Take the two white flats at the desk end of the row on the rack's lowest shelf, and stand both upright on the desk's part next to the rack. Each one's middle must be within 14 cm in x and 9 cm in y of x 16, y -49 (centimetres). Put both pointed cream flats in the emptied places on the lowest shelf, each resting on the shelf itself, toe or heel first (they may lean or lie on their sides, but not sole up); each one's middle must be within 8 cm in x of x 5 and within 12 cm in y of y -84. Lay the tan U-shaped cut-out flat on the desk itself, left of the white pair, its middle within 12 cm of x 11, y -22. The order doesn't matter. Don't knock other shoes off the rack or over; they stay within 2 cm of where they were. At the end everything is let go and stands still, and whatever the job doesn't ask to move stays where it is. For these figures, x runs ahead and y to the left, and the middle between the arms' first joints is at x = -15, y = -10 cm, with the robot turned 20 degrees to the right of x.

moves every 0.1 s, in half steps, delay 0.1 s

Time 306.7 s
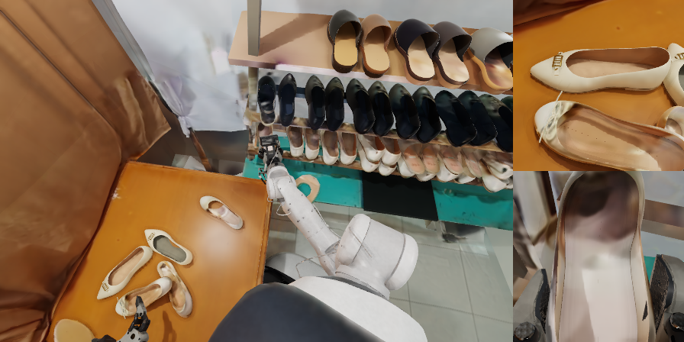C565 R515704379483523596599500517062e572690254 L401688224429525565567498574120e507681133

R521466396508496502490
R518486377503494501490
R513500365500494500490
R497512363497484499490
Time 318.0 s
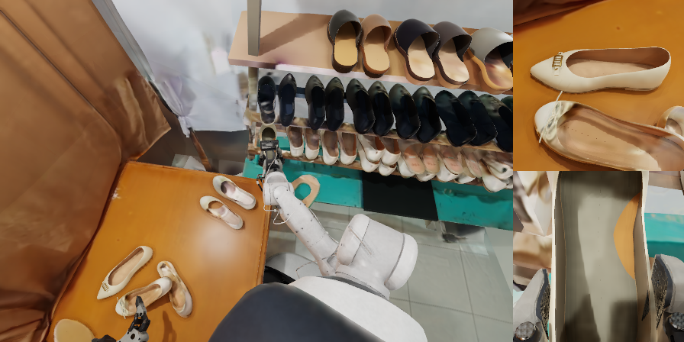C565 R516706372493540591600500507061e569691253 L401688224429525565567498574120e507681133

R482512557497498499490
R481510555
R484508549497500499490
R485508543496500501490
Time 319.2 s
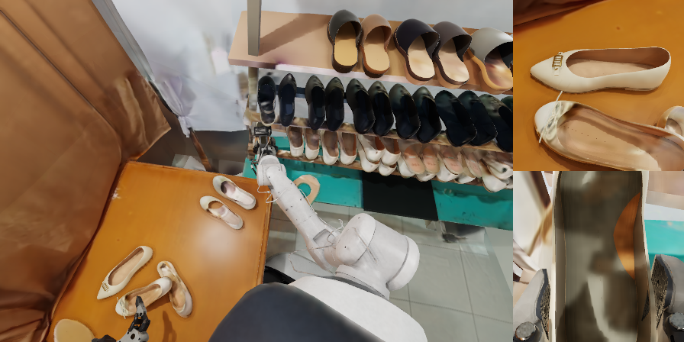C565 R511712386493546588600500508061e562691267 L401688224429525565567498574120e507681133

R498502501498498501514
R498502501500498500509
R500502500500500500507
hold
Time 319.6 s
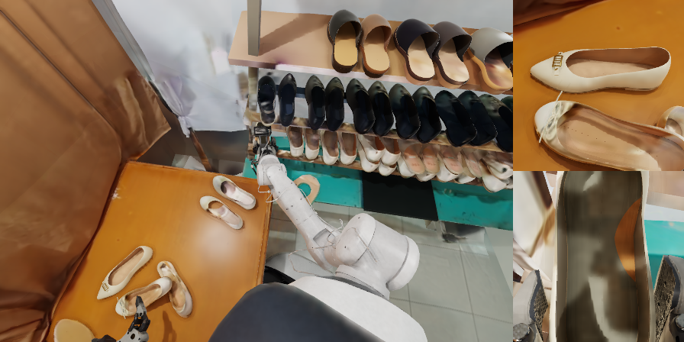C565 R511712386493546588600500508069e562691267 L401688224429525565567498574120e507681133

hold
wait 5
R501496483
R502492466
R505486437
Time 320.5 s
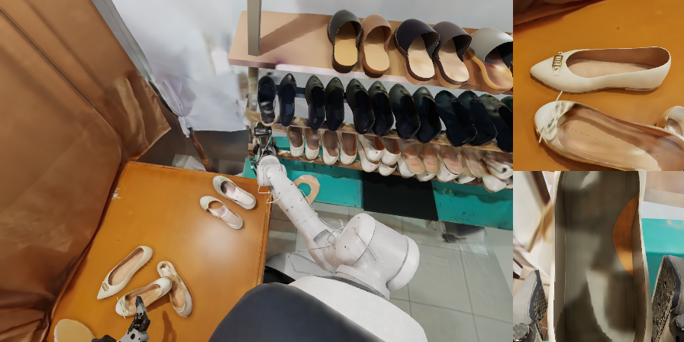C565 R511711383493547588600500508069e563691264 L401688224429525565567498574120e507681133

R507482419
R498480406500494500500
R492478403500488500500
R467478395504474502500
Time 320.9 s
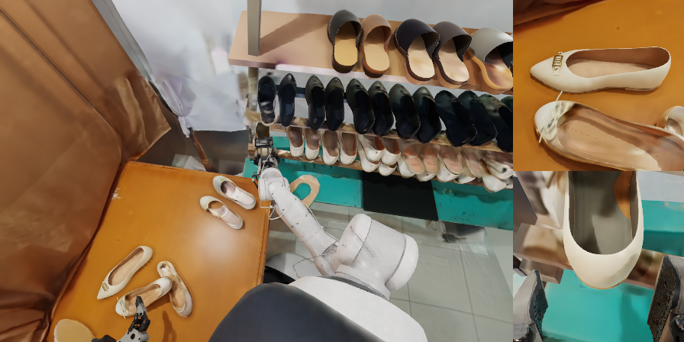C565 R511707366490546588599500512069e570690252 L401688224429525565567498574120e507681133

R444476388507460503500
R430482388504454499500
R424486394501454497500
R414490401499454496500
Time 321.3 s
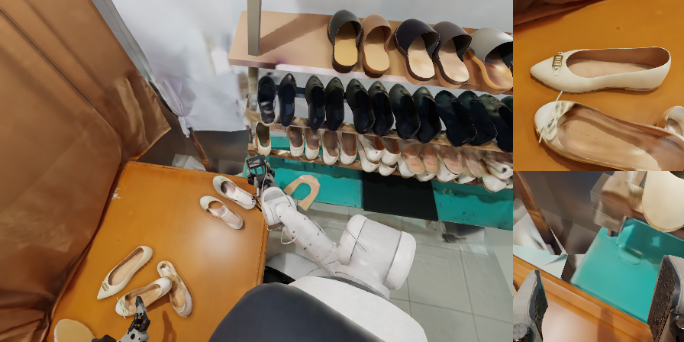C565 R497703345464544582591499541069e580688244 L401688224429525565567498574120e507681133

R407494405498456497500
R403498410497456495500
R402498411497456495500
R401494414497456495500
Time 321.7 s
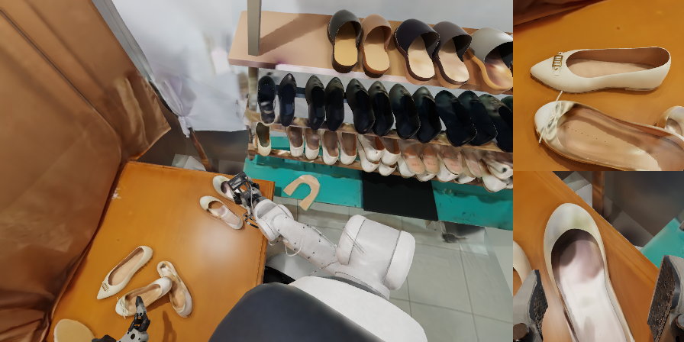C565 R478703326441548566574497568069e582688246 L401688224429525565567498574120e507681133

R400496412497456495500
R400494415498458497500
R398496413497458495500
R400496412497456495500
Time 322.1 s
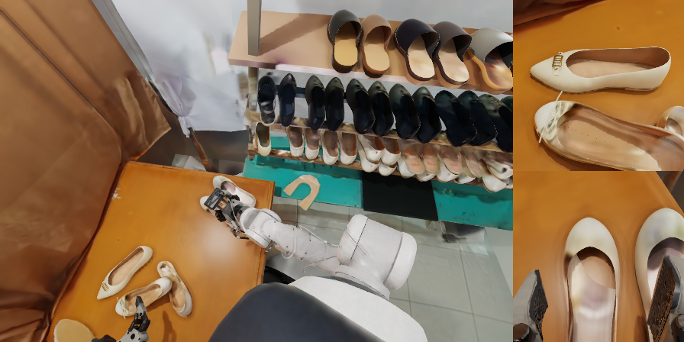C565 R458703307427552543549497587069e575690253 L401688224429525565567498574120e507681133

R400494415497456495500
R401496417497458495500
R398494416498458497500
R394496421498458497500
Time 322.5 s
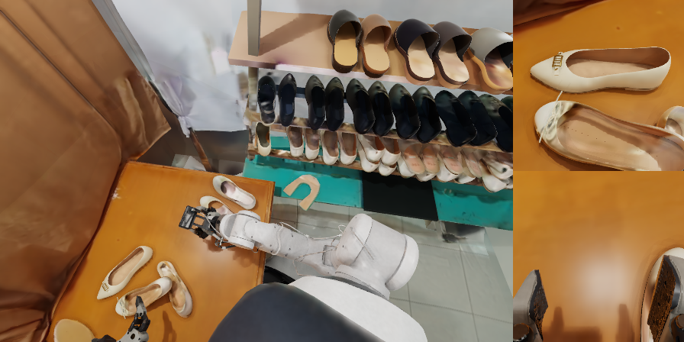C565 R441704291420556521524498597069e564691259 L401688224429525565567498574120e507681133

R390500426497460495500
R387504435498462494506
R383508440499464496507
R379512452501466494511
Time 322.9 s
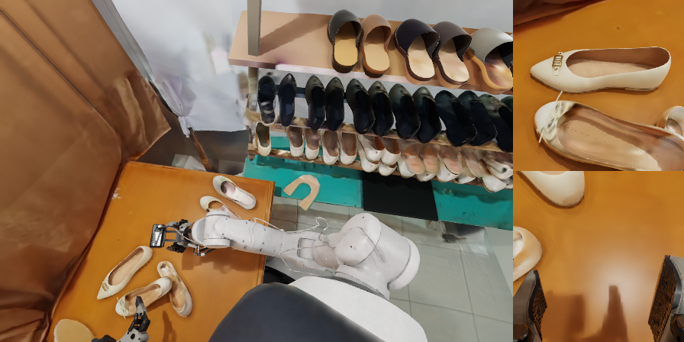C565 R419705276420560496495499600072e544688265 L401688224429525565567498574120e507681133

R376516459501468494508
R389514472501474494510
R404514477501480494506
R427508483501486497506
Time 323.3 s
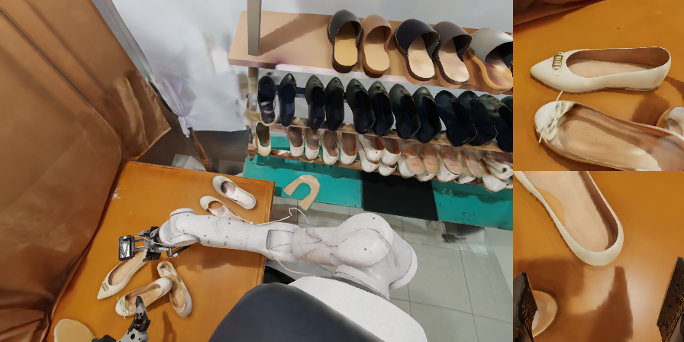C565 R394710267426563479472500596086e521677271 L401688224429525565567498574120e507681133

R448504486501488497500
R473502496502494499500
R490498499
hold
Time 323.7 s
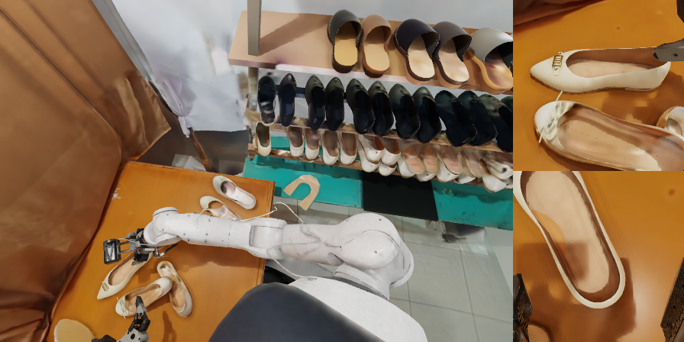C565 R388711266427564476468499595089e512669273 L401688224429525565567498574120e507681133

Re499496510
Re499496510
R498498504
hold
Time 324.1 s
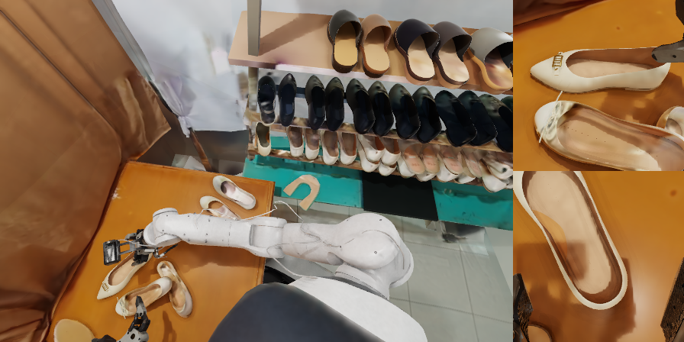C565 R388711265427564476467499595089e512669273 L401688224429525565567498574120e507681133

hold
hold
hold
hold
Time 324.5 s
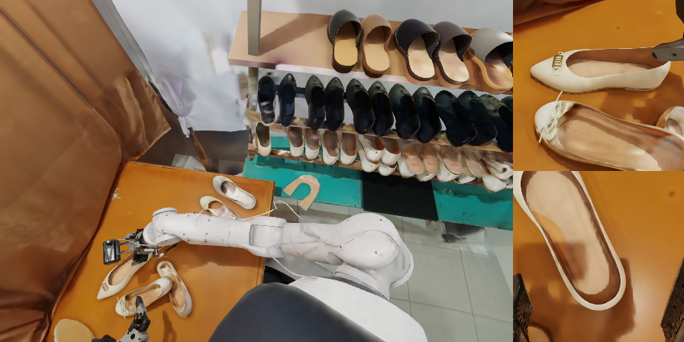C565 R387711265427564476468499595089e512669273 L401688224429525565567498574120e507681133

hold
hold
R498514494498496504500
R494524487495494508500
R497544488497494507500
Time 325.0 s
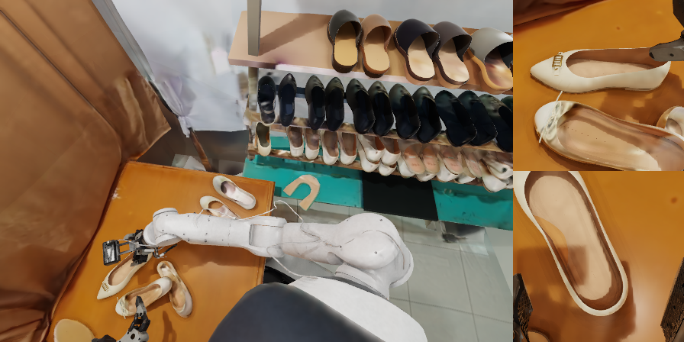C565 R386712264426561473466500594089e512668274 L401688224429525565567498574120e507681133

R497554488499494506500
R500556493
R502552496
R499542496
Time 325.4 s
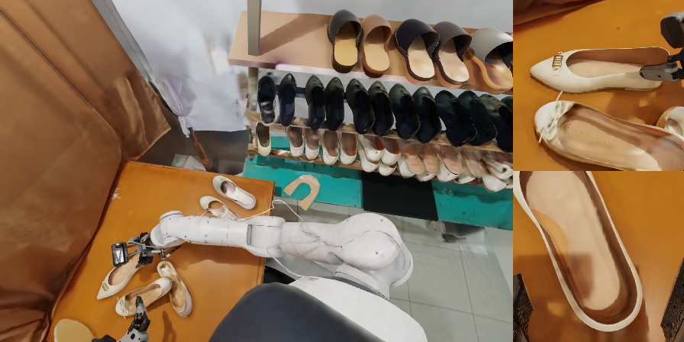C565 R386723263424558471464500593089e510667274 L401688224429525565567498574120e507681133

R499536496
R499526496
R501520497
R501510497500498500460
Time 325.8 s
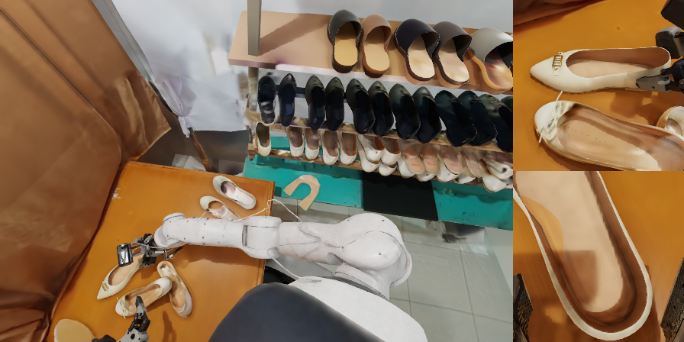C565 R386729263425559471464500593089e508664273 L401688224429525565567498574120e507681133

R501502497500498500460
R499498496500500500460
R499498496500500500460
R499498496500498500460
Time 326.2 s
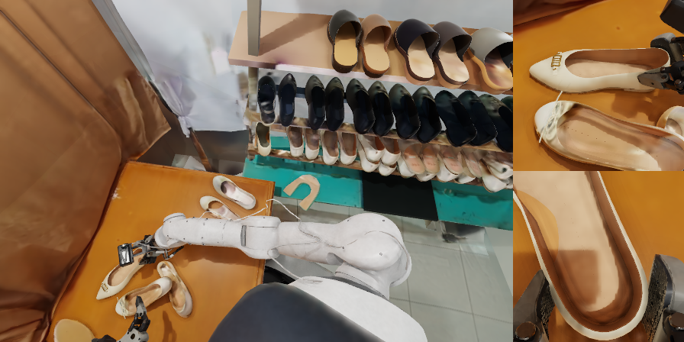C565 R386729263425559471463500593060e507663273 L401688224429525565567498574120e507681133

R499500496500498500460
R499500498500500500460
hold
hold
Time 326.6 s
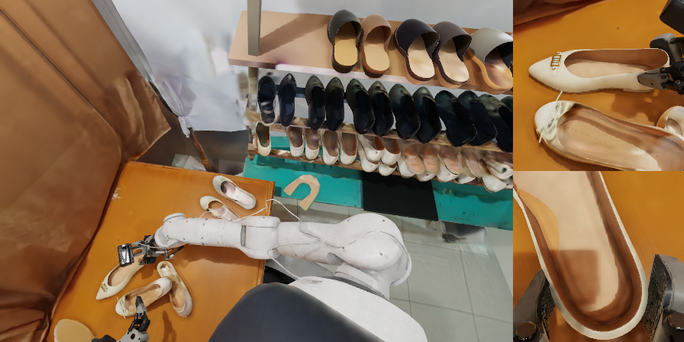C565 R386729263425559470463500593060e509665273 L401688224429525565567498574120e507681133

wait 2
R506498506500508500490
R513500513500516500490
R525502524498528501490
R533504533498538501490
R538504533498540501490
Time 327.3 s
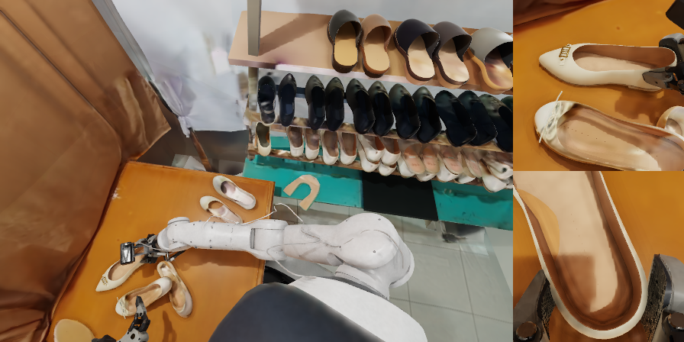C565 R389728267420559485481499598059e516673270 L401688224429525565567498574120e507681133

R537504531498538501490
R533502529500534500490
R529504526500530500490
R521502517500522500490
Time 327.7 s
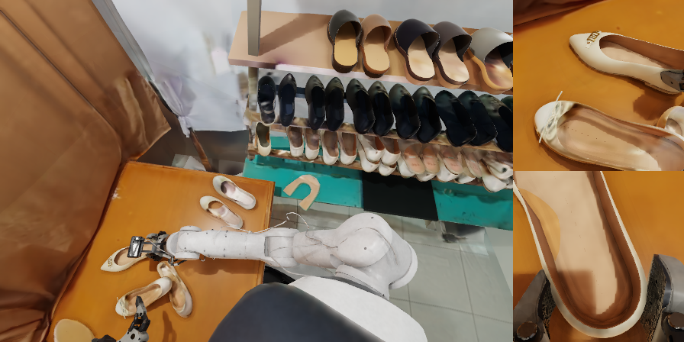C565 R396728274419558506507499600059e525680266 L401688224429525565567498574120e507681133

R517504511499516498490e513508501
R509502506499508498490e507504507
R503502505
R501500504
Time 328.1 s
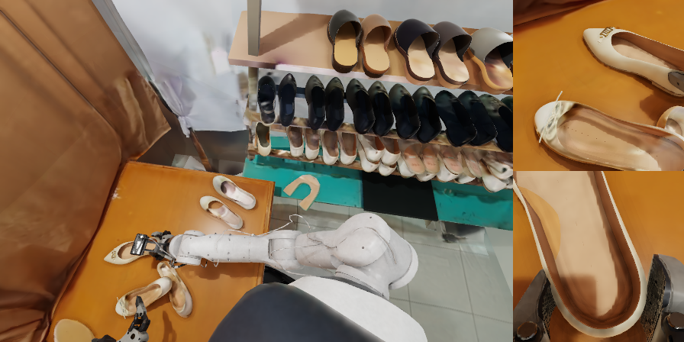C565 R397728275420559511513500599058e527682265 L401688224429525565567498574120e507681133

R501502504
R501502504
R501500504
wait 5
R500500500500500500514
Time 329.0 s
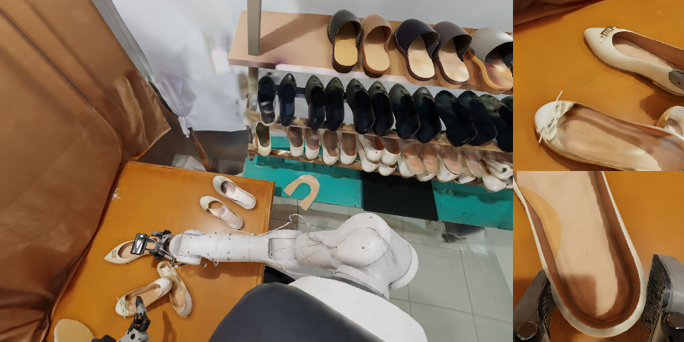C565 R398728275420559511513499599058e527682266 L401688224429525565567498574120e507681133

R500500500500500500512
R500500500500500500510
hold
hold
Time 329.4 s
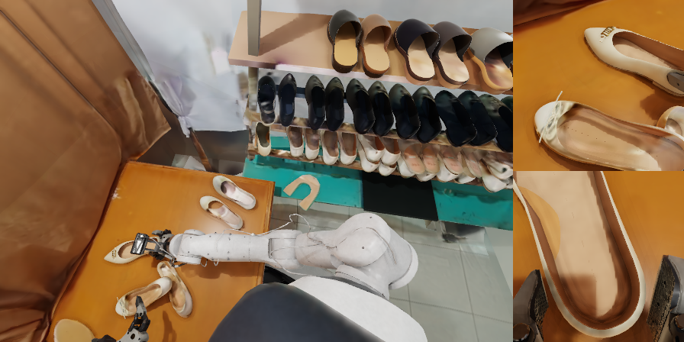C565 R398728275420559511513499599069e527682266 L401688224429525565567498574120e507681133

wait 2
R498502497499490498500
R497504495499478496500
R494506502502464489500
R490508499502452484500
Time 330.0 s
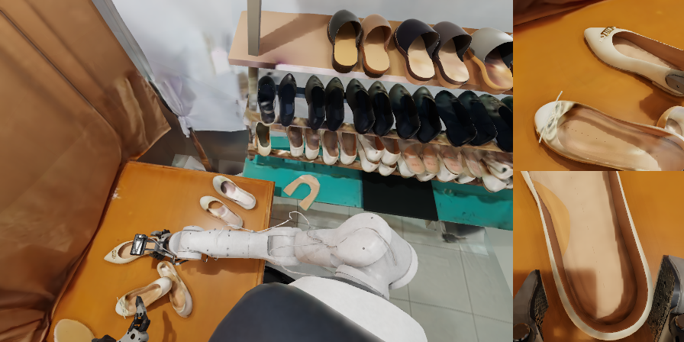C565 R397730273422562498497500600069e524679269 L401688224429525565567498574120e507681133

R473506503502468492500
R460508505502488496500
R468510492
R478502493
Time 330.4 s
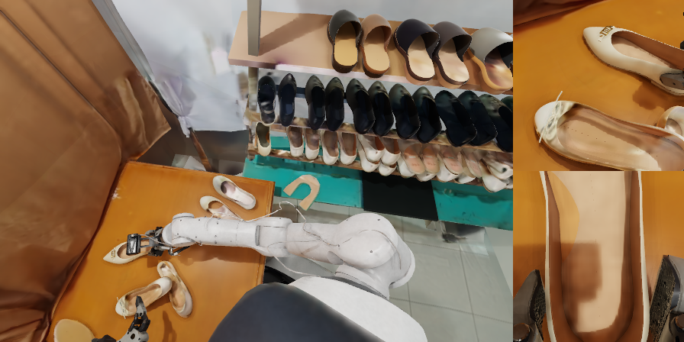C565 R391731273426566487482500598069e516673274 L401688224429525565567498574120e507681133

R491502497500500500460
R498502497500500500460
R501500497500500500460
R501500497500500500460
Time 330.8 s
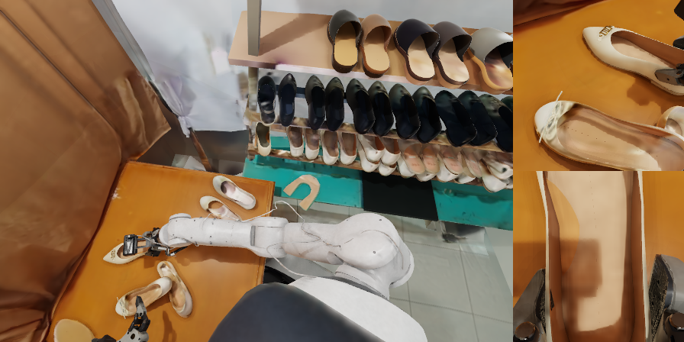C565 R390731273426566487482500598061e514670274 L401688224429525565567498574120e507681133

R501500497500500500460
R501500497501498502460
hold
hold
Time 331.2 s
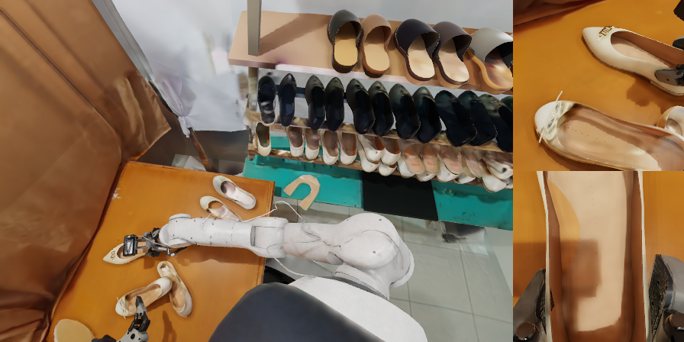C565 R390731273426565487482499598061e514671274 L401688224429525565567498574120e507681133

hold
hold
R498484501498502501490
R498466501
R497438499499504506490
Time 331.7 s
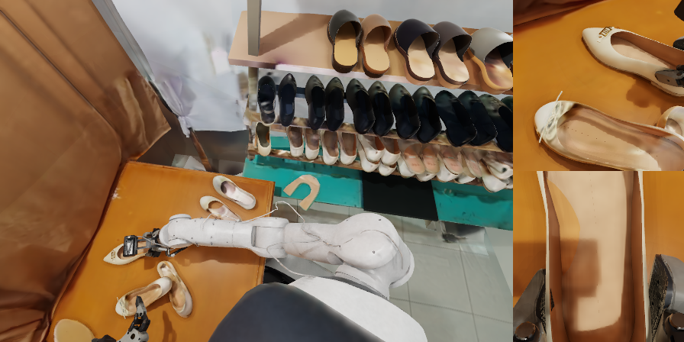C565 R391729272426566487482500598061e515672274 L401688224429525565567498574120e507681133

R496418501499506510490
R507408503498508511490
R516406506498512511490
R556424521499524513490
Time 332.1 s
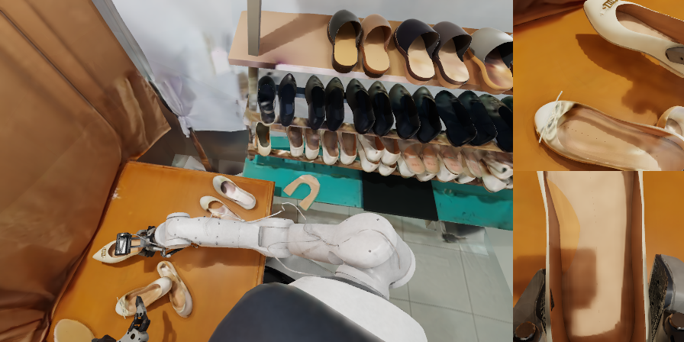C565 R392715273422562490487499599061e521676273 L401688224429525565567498574120e507681133

R593442530500534514490
R623468535499538513490
R628474536499540513490
R630482542501544509490
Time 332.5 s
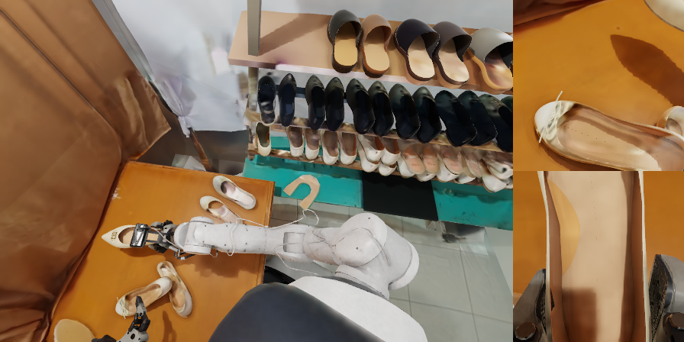C565 R413703281417553514516499599061e542687269 L401688224429525565567498574120e507681133

R629488545499546506490
R628494546501546504490
R628496550501548504490
R627502553499550503490
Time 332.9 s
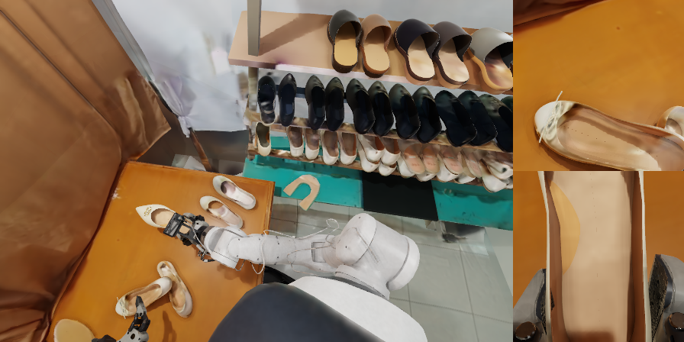C565 R439701292425550543549499587061e562691261 L401688224429525565567498574120e507681133

R626502554500550500490
R626502554500550500490
R626502554501550502490
R626502554500550500490
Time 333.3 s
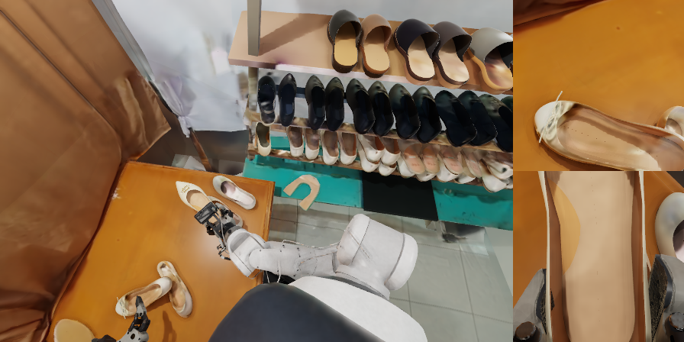C565 R465701304444549567577499564061e575690250 L401688224429525565567498574120e507681133

R627500556500550500490e536474412
R625494557499548503490e527468402
R630496557498548501490
R631492558499546498490
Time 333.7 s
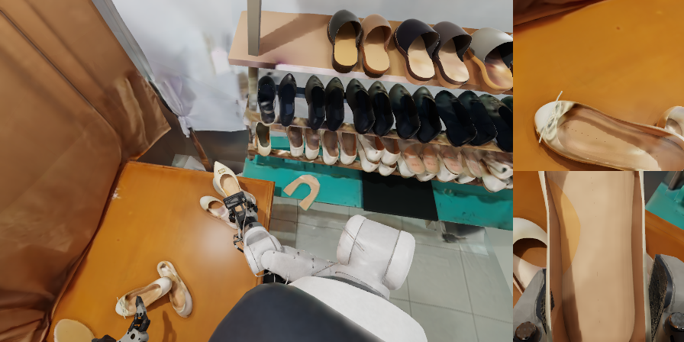C565 R487700314466548581592500538061e581686238 L401688224429525565567498574120e507681133

R627486560499544498490e500472433
R626484561500544500490e486474435
R630486561500544500490
R607492576500534500490
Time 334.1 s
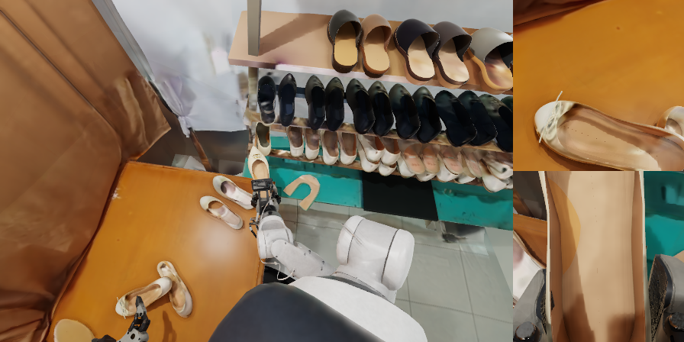C565 R515697327496549587600500505061e580682229 L401688224429525565567498574120e507681133

R584498593500526500490
R549502609500514500490e457532547
R526506614499504498490e453536564
R516506602498500501490
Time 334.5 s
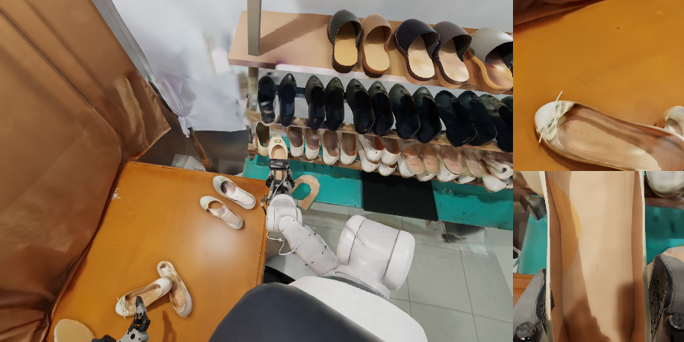C565 R526698343504551586600499495061e576685233 L401688224429525565567498574120e507681133

R513504589
R510504567
R507502551499500498490
R503500527e481506515
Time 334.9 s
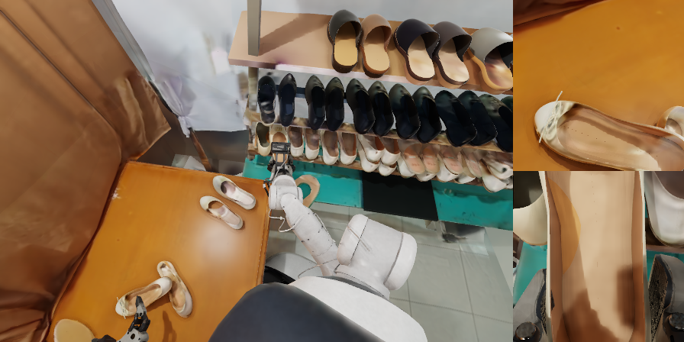C565 R528700360504552585600499496061e572689245 L401688224429525565567498574120e507681133

R503496512e484502501
hold
hold
hold
